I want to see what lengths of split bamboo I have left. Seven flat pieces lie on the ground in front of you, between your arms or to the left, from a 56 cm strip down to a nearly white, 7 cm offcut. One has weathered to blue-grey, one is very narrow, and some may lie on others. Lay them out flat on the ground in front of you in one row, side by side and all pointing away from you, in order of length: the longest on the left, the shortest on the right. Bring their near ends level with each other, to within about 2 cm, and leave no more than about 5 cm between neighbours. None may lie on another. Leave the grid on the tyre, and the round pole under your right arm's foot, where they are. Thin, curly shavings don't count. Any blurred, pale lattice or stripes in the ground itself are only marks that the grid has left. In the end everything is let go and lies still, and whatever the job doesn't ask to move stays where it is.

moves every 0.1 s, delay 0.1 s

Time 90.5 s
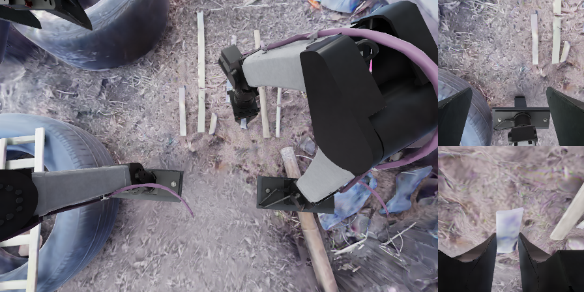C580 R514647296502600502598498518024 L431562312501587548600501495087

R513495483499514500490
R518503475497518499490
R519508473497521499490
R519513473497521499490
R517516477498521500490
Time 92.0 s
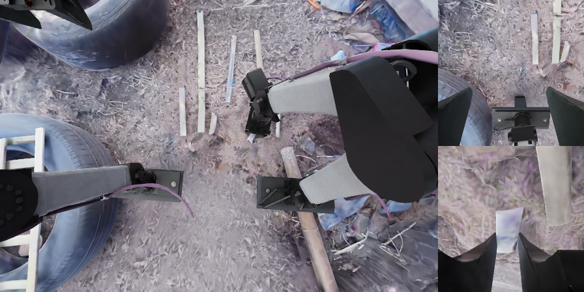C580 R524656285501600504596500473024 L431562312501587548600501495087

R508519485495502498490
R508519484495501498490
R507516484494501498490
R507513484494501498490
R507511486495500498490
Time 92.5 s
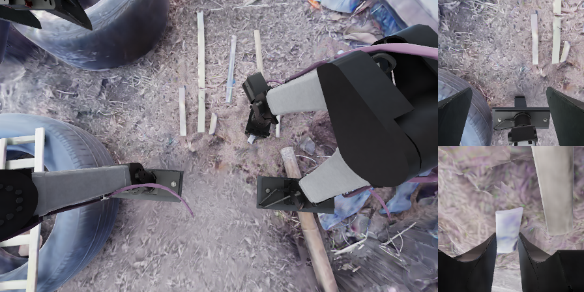C580 R524659284502600503596499472024 L431562312501587548600501495087

R506510487496500498490
R506510487496500498490
R506510486495500498490
R506507488496500499490
R504504493
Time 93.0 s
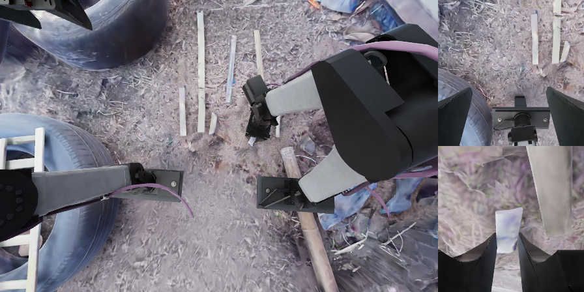C580 R525661281503600500596497472024 L431562312501587548600501495087

R501502497
R500501499
hold
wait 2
R500500499499500500514
R500500500499500500514
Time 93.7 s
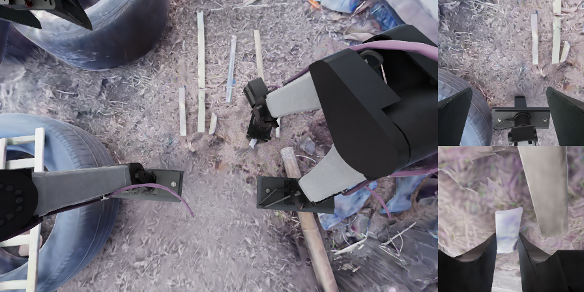C580 R526662281503600500596497471024 L431562312501587548600501495087

R499499500500500500512
hold
hold
hold
R496493505
R494487510
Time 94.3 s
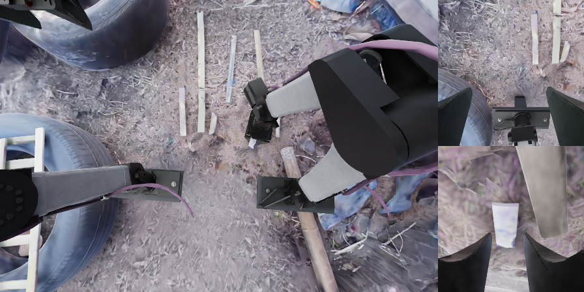C580 R526662280504600498596496471036 L431562312501587548600501495087

R493479513 L503508500499500500463
R493473515504500502500 L506515501498500500463
R494464514505500502500 L510527501497499500480
R495457513505500502500 L514531500497498500500
R496453514506500502500 L515535497496497500500
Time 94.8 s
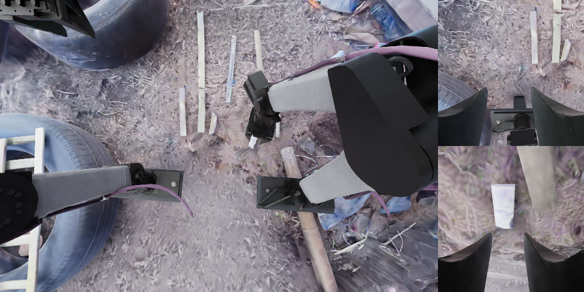C580 R526652280505600495596493471036 L433570313502590544600501494050

R497452515507500503500 L514535497496496501500
R498457514507500502500 L512532497497496501500
R501457514507500502500 L512532498497496501500
R503455513506500501500 L512533498497496501500
R505454513507500501500 L512534498497496500500
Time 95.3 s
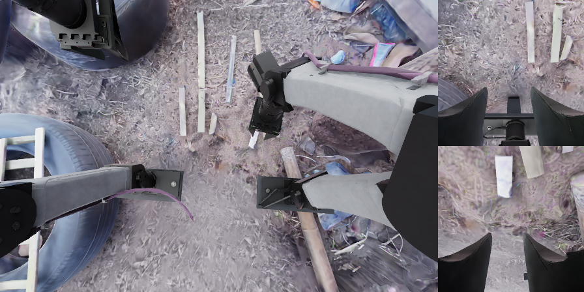C580 R527635281505600496595494471036 L439586313501593537600501495050

R507454514508499501500 L511536498496496500500
R510454513508499501500 L511537498496496500500
R512455512508499500500 L511538499496496501500
R516459512509499499500 L511541499494496501500
R520463512510499499500 L511544499493496501500
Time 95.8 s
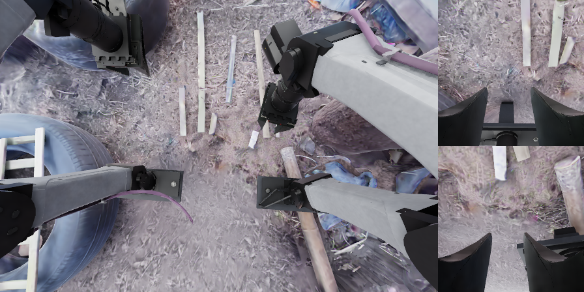C580 R531618282503600499595497470036 L444602313500594533600500498050

R522466511510499498500 L510544499493496501500
R523475510510498497500 L510543498494496501500
R524483509509498497500 L510543498494496501500
R526488507508498497500 L509542497494497501500
R523491506507498497500 L508543497493497501500
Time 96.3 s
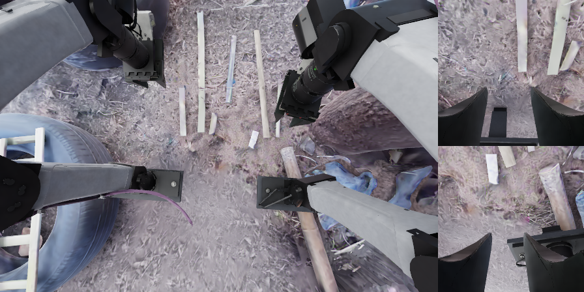C580 R539610285504600507595499468036 L448620314500597525600500500050

R519493504506498497500 L508544497493497501500
R516496502505498497500 L508543497494497501500
R511497501504498497500 L508542496494497501500
R507498500503498497500 L507538496494497501500
R505499500502499498500 L506534496494497501500
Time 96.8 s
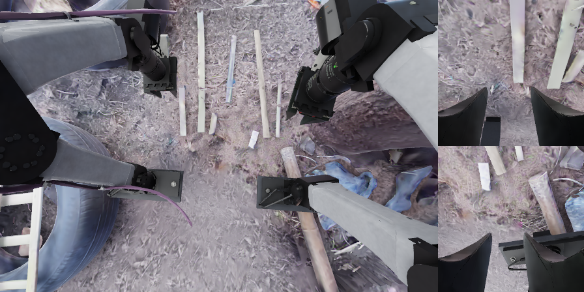C580 R544609285505599511595499469036 L451636314499598518600501502050

R505499500502499498500 L504523496496498501500
R505499500 L504519496497498500500
R504499500 L504517497
R503499501 L504519496497498500500
R502500501 L504518494496499500500
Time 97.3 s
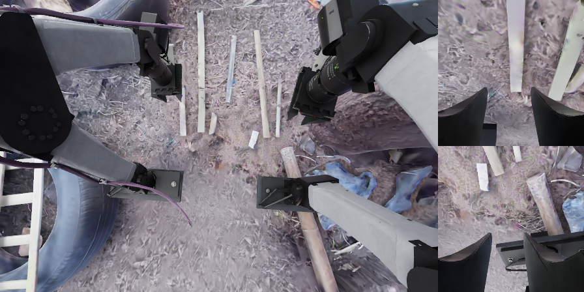C580 R545609285506599512595498470036 L451644314498599514600501504050

L504515496497499500500
L505512497
L505512497
L505512496498499500500
L504513495
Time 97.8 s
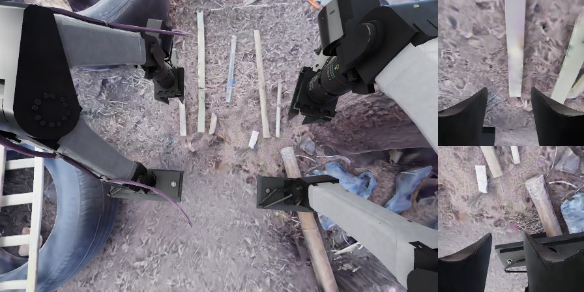C580 R545609285507599513595497470036 L452648314498599513600501504050

L503510495
L503506496
L503504496
L503504496
L503504496
L503504496
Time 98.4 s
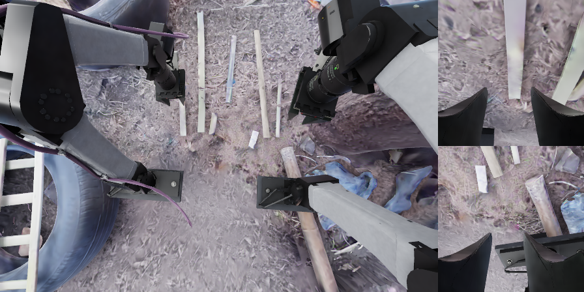C580 R545609285507599513595497470036 L452650314498599512600501505050

L502504497
L501503498
hold
hold
hold
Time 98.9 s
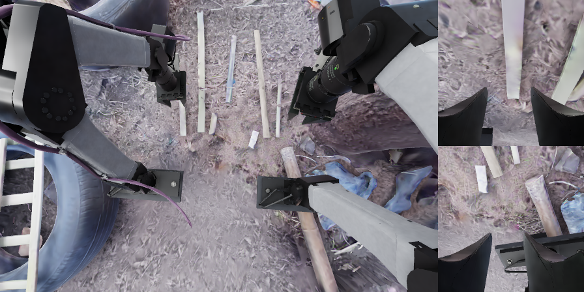C580 R545609285507599513595497470036 L453651313498599511600502505050

hold
L501508500
L501515499
L501521497
L500522496
L500520497
L500518498
